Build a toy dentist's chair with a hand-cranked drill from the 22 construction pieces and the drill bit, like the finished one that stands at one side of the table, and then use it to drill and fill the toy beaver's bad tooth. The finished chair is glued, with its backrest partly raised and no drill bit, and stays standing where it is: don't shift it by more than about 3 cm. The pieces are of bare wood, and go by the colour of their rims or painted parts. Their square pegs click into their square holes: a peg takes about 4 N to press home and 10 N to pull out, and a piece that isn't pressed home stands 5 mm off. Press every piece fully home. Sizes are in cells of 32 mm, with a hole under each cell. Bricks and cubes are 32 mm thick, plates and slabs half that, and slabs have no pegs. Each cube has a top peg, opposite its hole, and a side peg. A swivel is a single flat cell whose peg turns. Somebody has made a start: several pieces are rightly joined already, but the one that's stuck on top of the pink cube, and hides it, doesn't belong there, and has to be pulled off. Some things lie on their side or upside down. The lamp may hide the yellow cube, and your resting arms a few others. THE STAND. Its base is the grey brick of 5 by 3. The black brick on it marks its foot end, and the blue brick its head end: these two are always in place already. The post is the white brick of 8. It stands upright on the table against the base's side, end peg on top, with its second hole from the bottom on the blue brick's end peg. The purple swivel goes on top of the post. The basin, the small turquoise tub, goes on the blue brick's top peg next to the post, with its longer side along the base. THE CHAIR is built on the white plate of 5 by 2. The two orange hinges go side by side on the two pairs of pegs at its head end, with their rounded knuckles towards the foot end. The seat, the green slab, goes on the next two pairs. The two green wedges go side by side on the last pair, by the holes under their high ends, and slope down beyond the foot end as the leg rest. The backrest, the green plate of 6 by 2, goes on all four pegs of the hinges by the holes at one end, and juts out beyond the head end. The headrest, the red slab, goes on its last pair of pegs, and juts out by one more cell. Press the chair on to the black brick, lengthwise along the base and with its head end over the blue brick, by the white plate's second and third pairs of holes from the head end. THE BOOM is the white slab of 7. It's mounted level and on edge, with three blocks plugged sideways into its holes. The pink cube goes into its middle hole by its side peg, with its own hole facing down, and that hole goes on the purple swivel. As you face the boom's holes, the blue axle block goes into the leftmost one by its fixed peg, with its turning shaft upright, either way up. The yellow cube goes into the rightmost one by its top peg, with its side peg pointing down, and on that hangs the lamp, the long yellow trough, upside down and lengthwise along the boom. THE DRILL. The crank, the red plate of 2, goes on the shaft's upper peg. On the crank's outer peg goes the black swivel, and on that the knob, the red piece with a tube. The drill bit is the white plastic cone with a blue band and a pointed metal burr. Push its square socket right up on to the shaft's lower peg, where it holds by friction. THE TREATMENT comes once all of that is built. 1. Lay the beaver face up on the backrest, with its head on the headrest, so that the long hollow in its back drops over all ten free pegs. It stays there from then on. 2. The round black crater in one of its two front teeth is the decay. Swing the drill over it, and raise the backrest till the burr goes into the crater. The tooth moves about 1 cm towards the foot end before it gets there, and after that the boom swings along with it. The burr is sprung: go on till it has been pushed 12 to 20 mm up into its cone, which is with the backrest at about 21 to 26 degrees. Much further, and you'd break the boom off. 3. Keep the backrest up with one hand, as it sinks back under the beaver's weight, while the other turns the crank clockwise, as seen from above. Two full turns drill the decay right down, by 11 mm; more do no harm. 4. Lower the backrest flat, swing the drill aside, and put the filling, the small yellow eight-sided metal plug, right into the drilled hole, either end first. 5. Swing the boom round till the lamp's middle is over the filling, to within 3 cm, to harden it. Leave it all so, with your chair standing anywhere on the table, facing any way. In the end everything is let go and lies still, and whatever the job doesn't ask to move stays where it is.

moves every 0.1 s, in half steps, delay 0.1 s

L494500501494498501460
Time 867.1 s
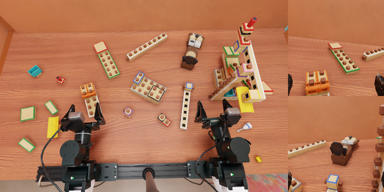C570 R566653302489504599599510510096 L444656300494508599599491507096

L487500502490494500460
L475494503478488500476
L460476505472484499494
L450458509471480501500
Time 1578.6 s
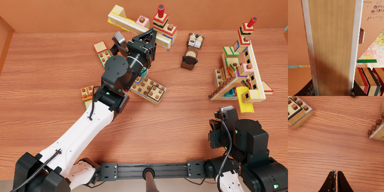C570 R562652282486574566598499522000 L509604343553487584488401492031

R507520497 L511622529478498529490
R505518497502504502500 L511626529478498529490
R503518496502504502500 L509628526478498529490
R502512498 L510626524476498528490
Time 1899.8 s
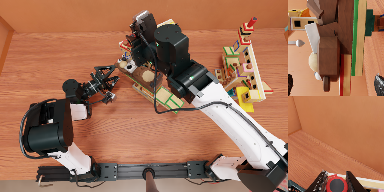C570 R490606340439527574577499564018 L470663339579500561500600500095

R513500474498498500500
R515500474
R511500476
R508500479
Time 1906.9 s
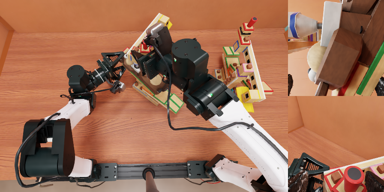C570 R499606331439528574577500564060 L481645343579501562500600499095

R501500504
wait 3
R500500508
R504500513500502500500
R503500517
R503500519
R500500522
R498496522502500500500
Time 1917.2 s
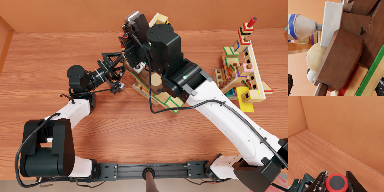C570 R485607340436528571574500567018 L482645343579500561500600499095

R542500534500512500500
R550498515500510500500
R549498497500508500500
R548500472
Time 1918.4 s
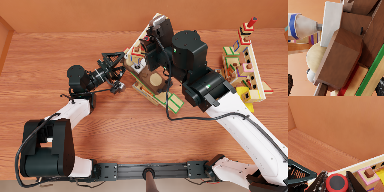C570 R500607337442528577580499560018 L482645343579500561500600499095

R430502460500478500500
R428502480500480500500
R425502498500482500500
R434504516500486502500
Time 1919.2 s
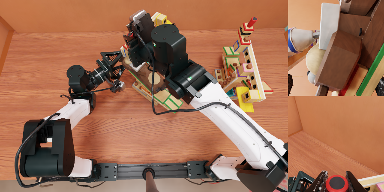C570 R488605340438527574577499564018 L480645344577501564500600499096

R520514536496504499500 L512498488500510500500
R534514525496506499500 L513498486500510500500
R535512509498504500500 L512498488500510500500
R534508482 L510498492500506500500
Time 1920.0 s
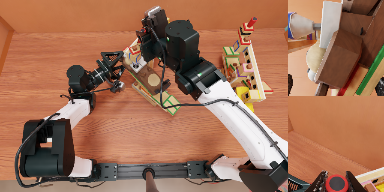C570 R498607344444528578581499559018 L480646344577501563500600499096

R515504464 L508498491500506500500
R506504467500494500500 L510498492500506500500
R500504465500492500500 L510498492500506500500
R497504463500492500500 L508498491500506500500
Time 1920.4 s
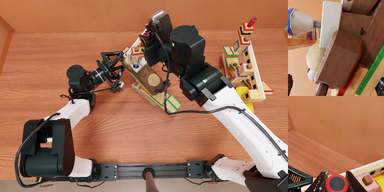C570 R500607341444528578581500559018 L480646344577501563500600499096

R493502462500490500500 L508498491500506500500
R491504462500490500500 L510498492500506500500
R489504459500490500500 L510498492500506500500
R489504461500490500500 L508498491500506500500
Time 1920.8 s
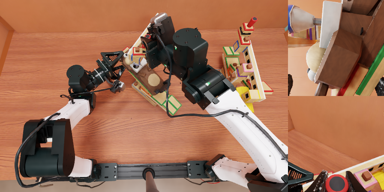C570 R501607339443528578581500559018 L480645344577501563500600499096

R488504467500490500500 L507498493500506500500
R489502471500490500500 L508498491500506500500
R489502471500492500500 L507498493500506500500
R489502471500492500500 L507498493500506500500
R489502471500492500500 L508498491500506500500
R489502471500492500500 L508498491500506500500
R489502471500492500500 L508498491500506500500
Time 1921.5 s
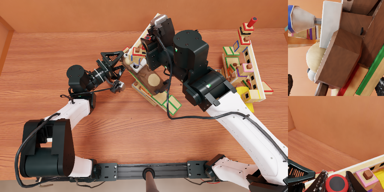C570 R501607338443528577580499559018 L480645344577501563500600499096

R490500478500492500500 L507498493500506500500
R492502486500494500500 L508498491500506500500
R494500491 L507498493
R495500493 L507498493
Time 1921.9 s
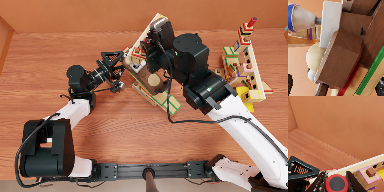C570 R501607335442528577580499561018 L480645344578501563500600499096

R495500493 L507498493
R495500493 L507498493
R495500493 L507498493
R495500493 L507498493
R495500493 L507498495
R495500495 L505498497
R495500495 L505498497
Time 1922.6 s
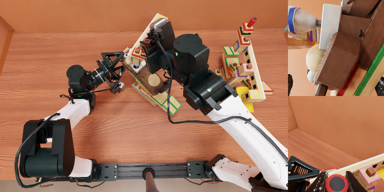C570 R501607335442528576579499561018 L481645343579501562499600499096

R495500495 L505498497
R495500495 L505498497
R494500497 L505498497
R494500497 L505498497
R496500497 L504498499
R496500497 L504500499
R494500497
R496500497500496500540
R496500497500496500540
R496498497500498500522
R496498497
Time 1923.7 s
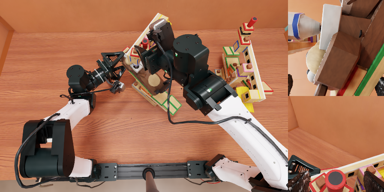C570 R501607335441528576579499561058 L481645343579501562499600499096

R496496499
R498496500
R498496500
R498496500
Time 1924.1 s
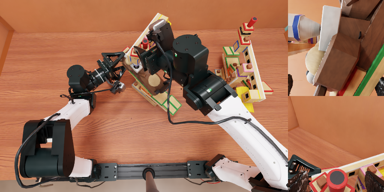C570 R500607335441528576579499561059 L481645343579501561499600499096

R498496500
R498496500
R493494503 L495508503
R488492508 L491516506
R484492511502498500500 L488526510
R481490517 L485540514
R478490520 L481548517492494499500
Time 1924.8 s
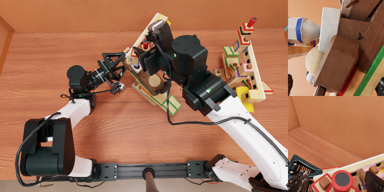C570 R499608334441529575578499562059 L482645342581499559499600503096

R478488522 L476552518490492498500
R482486521 L472554517490492498500
R484486519 L470556517490490500500
R489486516 L470560517488490500500
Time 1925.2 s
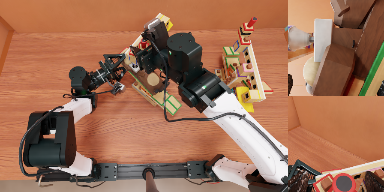C570 R497608336440529575578499563059 L483648343582498557500600504096

R489484514 L470558517490490500500
R492484513 L471562515490490500500
R492484513 L469562514490488500500
R492486513 L469562514488488500500
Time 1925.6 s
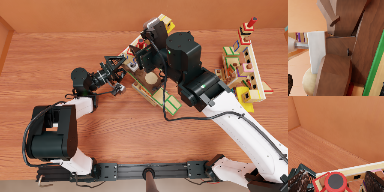C570 R497608336440529575578499563060 L483652344583498556500600504096

R492486513 L469564513488488500500
R492486513 L469566513488488500500
R492486513 L470566511488486500500
R492486513 L457556500488486500500
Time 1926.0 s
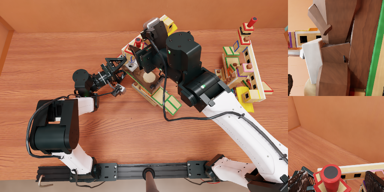C570 R497608336440529575578499563060 L482657344583498556500600504096

R494490509 L445546490488486500500
R497494506 L440540485490486500500
R499496504 L439532487492486500500
R499496504 L445524490494488499500
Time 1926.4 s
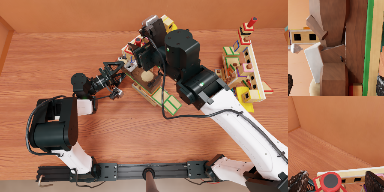C570 R496607337440529575578499563060 L479660342583499556500600502096

R500496502 L454520495494486499500
R499496504 L460522497492488499500
R499496504 L460522497490486500500
R499494504 L456520496492486500500
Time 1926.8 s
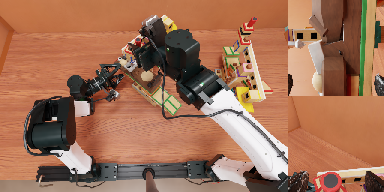C570 R496607337440529575578499563060 L476661340583499555500600503096

R500494502 L454518493492484499500
R500496502 L454518493494484499500
R500496502 L460518497494486499500
R500496502 L465516502494486499500
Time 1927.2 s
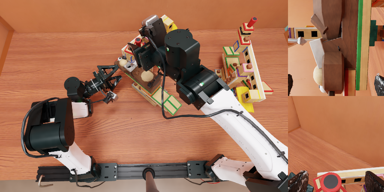C570 R496607337440528575578499563060 L474661338583499555500600502096

R502496502 L469516504494486499500
R502496502 L468516506492484499500
R502496502 L468518506492484499500
R502496502 L468516506492484499500
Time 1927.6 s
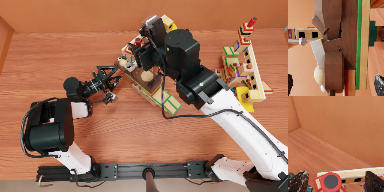C570 R496607337440528575578499563060 L474661338584499555500600503096

R500496502 L468518506492484499500
R500496502 L468518506492484499500
R502496502 L468518506492484499500
R500496502 L468518506492484499500
R500496502 L468518506492484499500
R502496502 L474514507494486499500
R500496502 L484508507496488499500
R502496502 L490506508498492500500
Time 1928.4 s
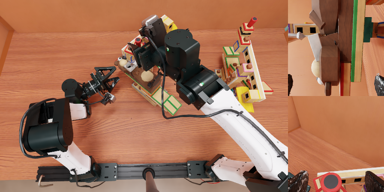C570 R496607337440528575578499563060 L471662337582500557500600501096

R502496502 L491504506498492500500
R500496502 L493504507498494500500
R500496502 L493504507498494500500
R502496502 L493504507498494500500
R500498502 L493504507498494500500
R500496502 L493504507498494500500
L493504505
L493504505
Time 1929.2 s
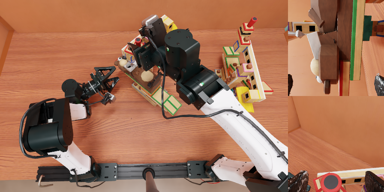C570 R496607337440528575578499563060 L471663338581500558500600500096

L493504505
L493504503
L495502503
L495504503
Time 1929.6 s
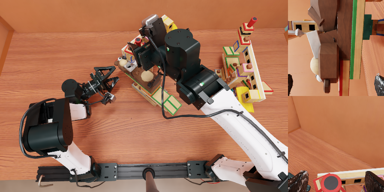C570 R496606337440528575578499563060 L470663338581500559500600500096

L495504503
L495504503
L495502503
L495504503
R496500497 L496504501
R491500496 L496504501
R491502496498500500495 L496502501
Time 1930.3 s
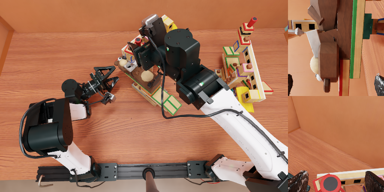C570 R495606337440528575578499563060 L470663338581500559500600500096

R494502497498500500495 L496502501
R500502500498500500494 L498502502
R500504498498500500494 L498502502
R500504498498500500494 L498502502
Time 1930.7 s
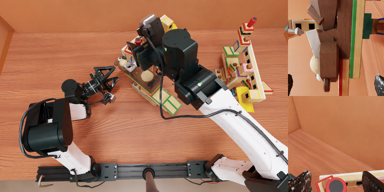C570 R494606337440527575578499563052 L470663338580500559500600500096

R500504498498500500494 L498502502
R500504498498500500494
R500504498498500500494
R500504498498500500494
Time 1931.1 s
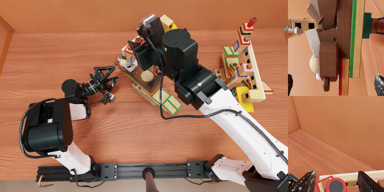C570 R494606337440527575578499563043 L470663338580500560500600500096

R500504498498500500494
R500504500498500500494
R500502500498500500494
R500502500500500502494
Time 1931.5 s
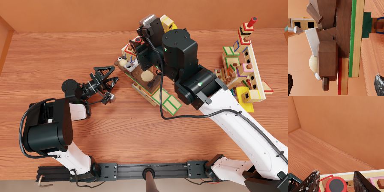C570 R494606337440528575578499563034 L470663338580500560500600499096

R500500500500500502494
R500500500500500502494
R500502500500500502494
R500502500500500502494
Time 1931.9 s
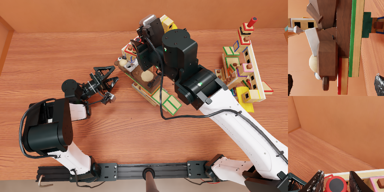C570 R494606337440528575578499563024 L470663338580500560500600499096

R500502500500500502494
R500502500500500502494
R500502500500500502494
R500502500500500502495
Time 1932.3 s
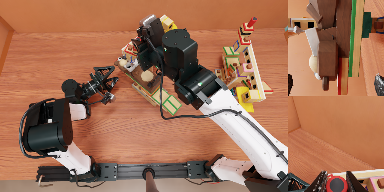C570 R494606337440528575578499563018 L470663338580500560500600499096

R500502500500500500495
R500504500498500500507
hold
hold
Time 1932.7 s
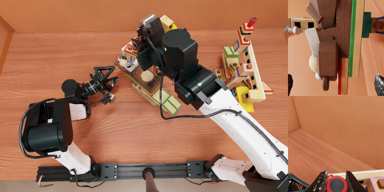C570 R494606337440528575578499563018 L470663338580500560500600499096

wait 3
R493502503
R484502507500498500500
R475500516
R466500518
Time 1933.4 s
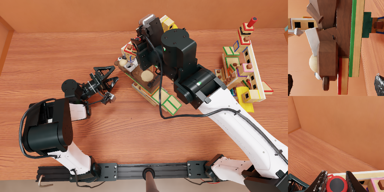C570 R494606338440528575578499563018 L470663338580500560500600499096

R463500524500496500500
R462500528
R463498534
R463498536
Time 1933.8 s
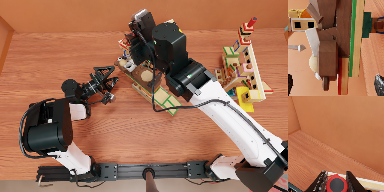C570 R489606343440528575578499563018 L470663338580500560500600499096

R464498538
R468498541500500500500
R475498544
R481498547500502500500
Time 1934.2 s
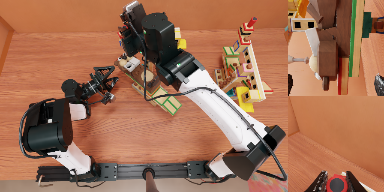C570 R483606350440528575578499563018 L470663338580500560500600499096

R490498551498504500500
R498498555500506500500
R506498556500506500500
R514500554500508500500
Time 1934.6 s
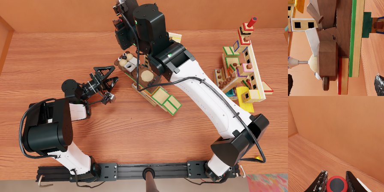C570 R479606356440528575578499562018 L470663338580500560500600499096

R517500542500506500500
R516500536
R516500532500506500500
R514500531
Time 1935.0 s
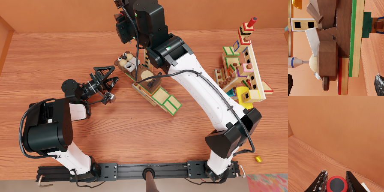C570 R480606362442528577580499560018 L470663338580500560500600499096

R515500527
R517500528
R519500528500506500500
R517500530
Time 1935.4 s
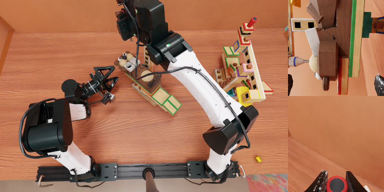C570 R481606364443528578581499559018 L470663338580500560500600499096

R516500523
R515500519
R514500515
R512500514
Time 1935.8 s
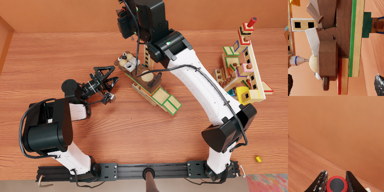C570 R481606366444528578581499558018 L470663338580500560500600499096

R512500514
R512500514
R514500513
R514500513
R514500513
R514500513
R514500513
R514500513
R514500513
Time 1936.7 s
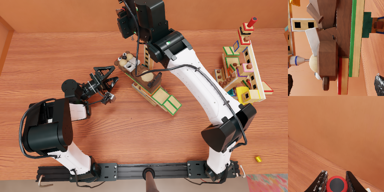C570 R481606366444528578581499558018 L470663338580500560500600499096

R510500512
R505500507
hold
hold
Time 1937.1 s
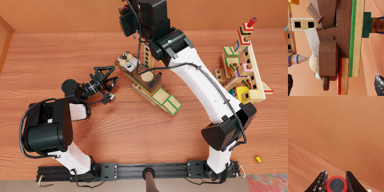C570 R483606368445528579582499557018 L470663338580500560500600499096

hold
R498500500500500500532
R498500500500500500532
R498500500500500500516
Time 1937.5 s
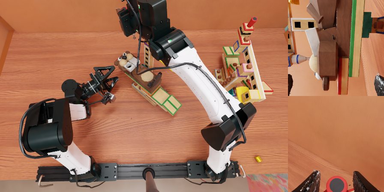C570 R483606368445528579582499557041 L470663338580500560500600499096

hold
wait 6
R506496491 L499486496494498497500
R512494482 L500472492487494493500
R523486464 L500448480480488488500
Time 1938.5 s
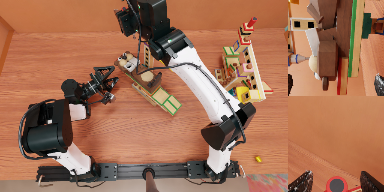C570 R483607368445528579582499557049 L470663338580501560501600496096

R537476446 L501434474473482483500
R545432433 L501432464470480478500
R548396428506500503500 L501438462466478475500
R545386433507500503489 L500460465466478475500
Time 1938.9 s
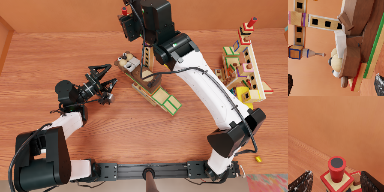C570 R487606362446532578582499557049 L469652332574505567510598482096

R537380444509500506489 L501474474470480476500
R534384451511500506495 L502486480471484478500
R536388448511500506500 L502494488471484480500
R539392442509500506500 L501494494473484481500
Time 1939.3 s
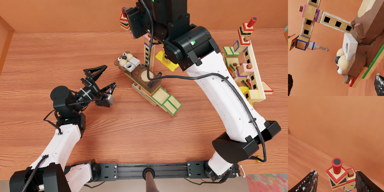C570 R492593355446533578582499557039 L468646326567508574523592468096

R540396440509500506500 L500496498475484481500
R550396440511502508500 L498498502473482479500
R558404442509502508500 L496498501472482476500
R556420450507504505500 L496498501475484479500
